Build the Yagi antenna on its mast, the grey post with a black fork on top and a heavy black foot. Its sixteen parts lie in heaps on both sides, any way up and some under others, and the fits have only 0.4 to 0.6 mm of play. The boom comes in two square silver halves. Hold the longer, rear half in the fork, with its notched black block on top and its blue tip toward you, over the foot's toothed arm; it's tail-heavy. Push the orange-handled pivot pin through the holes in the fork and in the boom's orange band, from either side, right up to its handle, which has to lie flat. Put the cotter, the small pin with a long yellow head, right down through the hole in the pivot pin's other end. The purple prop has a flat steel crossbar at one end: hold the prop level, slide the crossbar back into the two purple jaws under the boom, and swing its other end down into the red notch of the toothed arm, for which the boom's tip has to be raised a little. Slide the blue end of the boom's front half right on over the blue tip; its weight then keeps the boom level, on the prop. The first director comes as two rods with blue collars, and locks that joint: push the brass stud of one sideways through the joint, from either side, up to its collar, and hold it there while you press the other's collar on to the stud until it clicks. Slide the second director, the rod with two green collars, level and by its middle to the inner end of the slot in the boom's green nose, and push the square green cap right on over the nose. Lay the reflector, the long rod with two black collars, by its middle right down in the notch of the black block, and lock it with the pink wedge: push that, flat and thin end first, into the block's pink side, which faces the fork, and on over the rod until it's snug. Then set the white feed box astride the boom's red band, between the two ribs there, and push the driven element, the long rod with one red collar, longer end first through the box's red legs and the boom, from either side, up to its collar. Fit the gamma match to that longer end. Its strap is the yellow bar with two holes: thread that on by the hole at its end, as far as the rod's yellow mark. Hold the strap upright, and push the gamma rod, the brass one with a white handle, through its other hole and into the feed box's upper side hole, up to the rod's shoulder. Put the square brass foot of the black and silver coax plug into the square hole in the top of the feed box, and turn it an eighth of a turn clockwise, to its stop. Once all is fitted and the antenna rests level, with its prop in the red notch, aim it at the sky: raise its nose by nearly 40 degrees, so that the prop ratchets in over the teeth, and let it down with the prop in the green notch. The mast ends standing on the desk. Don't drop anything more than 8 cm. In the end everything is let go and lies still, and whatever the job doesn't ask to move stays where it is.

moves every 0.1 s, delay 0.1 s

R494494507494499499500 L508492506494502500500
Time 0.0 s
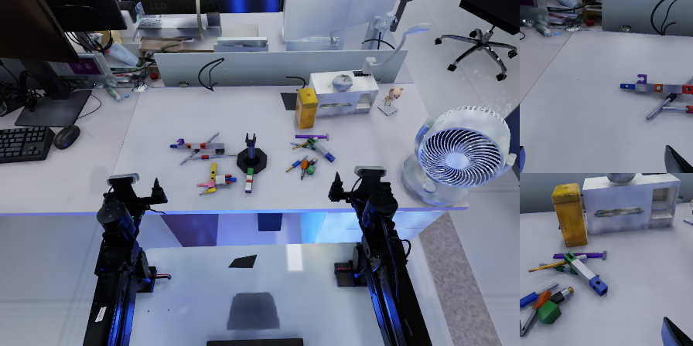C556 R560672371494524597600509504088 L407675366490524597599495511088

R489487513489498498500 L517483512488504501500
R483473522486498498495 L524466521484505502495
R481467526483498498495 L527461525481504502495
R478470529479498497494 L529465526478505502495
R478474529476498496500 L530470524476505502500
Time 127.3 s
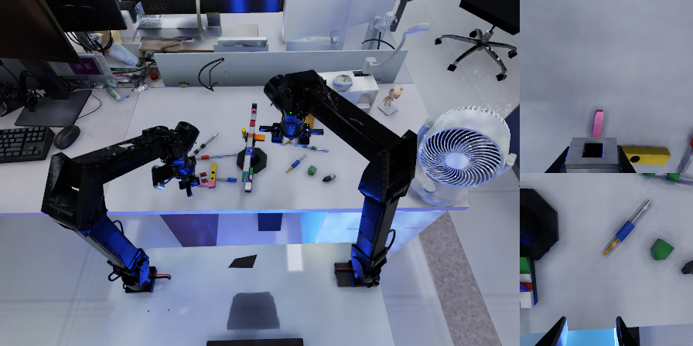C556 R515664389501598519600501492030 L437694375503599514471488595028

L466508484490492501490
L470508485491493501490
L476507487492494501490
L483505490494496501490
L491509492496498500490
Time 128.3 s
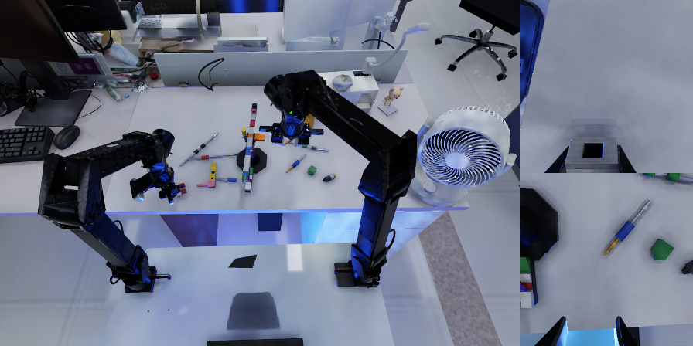C556 R515664389501598519600501492030 L423700369500600501459499591028

L499509498
L499510498
L499508499
L499505499
L500503498
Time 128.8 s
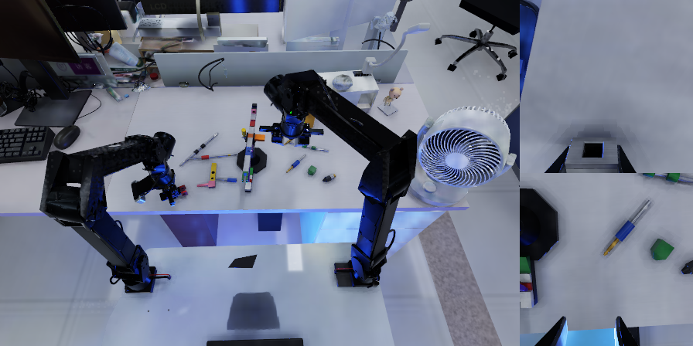C556 R515664389501598519600501492030 L423703369500600501459499591028

L499503497
L499503497
L500502498
hold
hold
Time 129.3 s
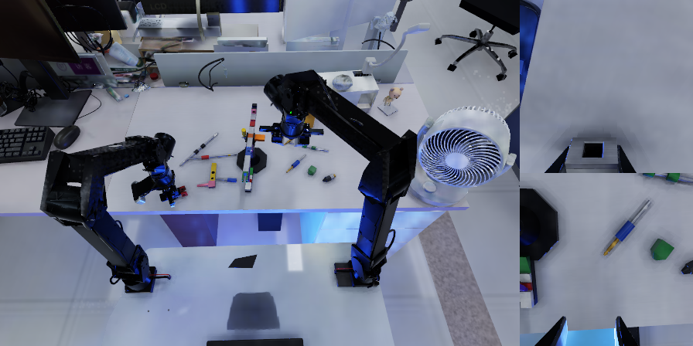C556 R515664389501598519600501492030 L423703369500600500459500591028

hold
L500500500500500499516
L500500500500500499516
L500500500500500500514
hold
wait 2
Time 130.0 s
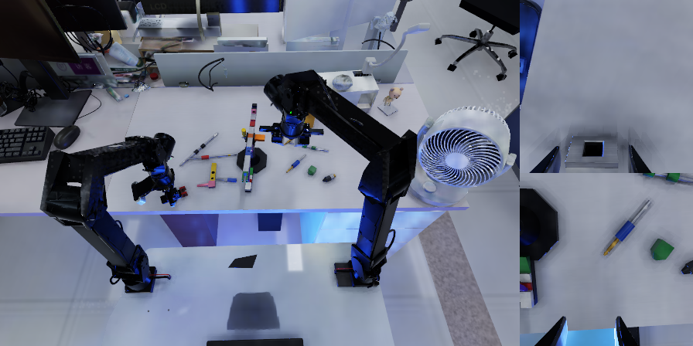C556 R515664389501598519600501492030 L423704369501600500459500591042

hold
R505513507494509503500
R511525513488517505500
R517536518483525507500 L500488500
R517539518481528508500 L500477500
R516539519481530509505 L504472501500510498500
R516540518481530509505 L507475501499520496500
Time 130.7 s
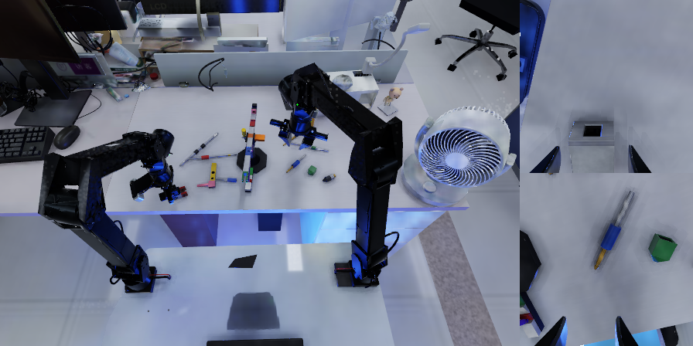C556 R522677396495600499592504461031 L423699369501600500460500592042

R514535515483527508500 L512484501500530494500
R512530513484524507500 L514490502501535493500
R505516506490514505500 L516494503502537492500
R500506500495506502500 L516495505503537492500
R497499498 L516496504504537492500
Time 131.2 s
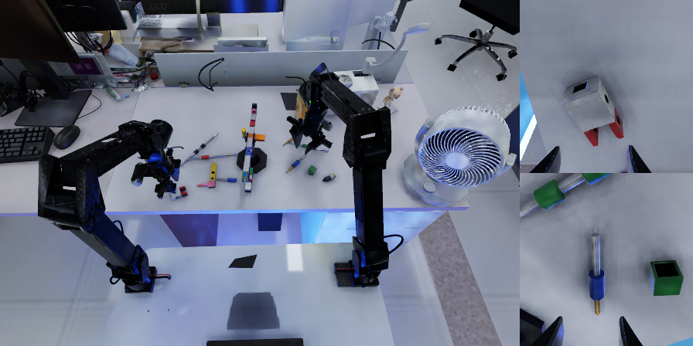C556 R528691403482597482573501431035 L428693371512599499510500599042

R498499498 L516495504505537492500
R499500498 L516495505506537492500
R499501497 L515495505506537492500
R499501498 L515494505507537492500
R499501499 L516494504508537491500
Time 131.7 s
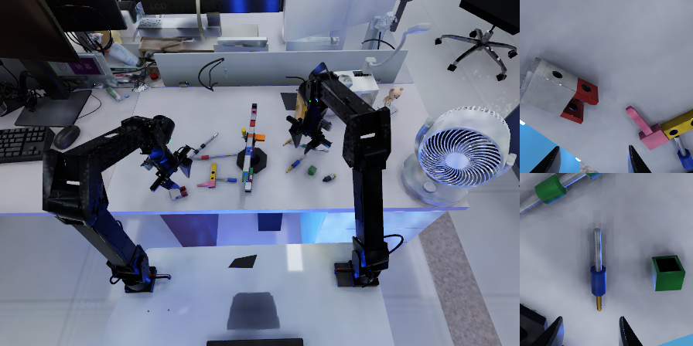C556 R527691403482597481572500431035 L434691374523597498560488579042

L516494504510537491495
L516494504510536491495
L515493506511536491500
L516494506512536490500
L516496505513535490500
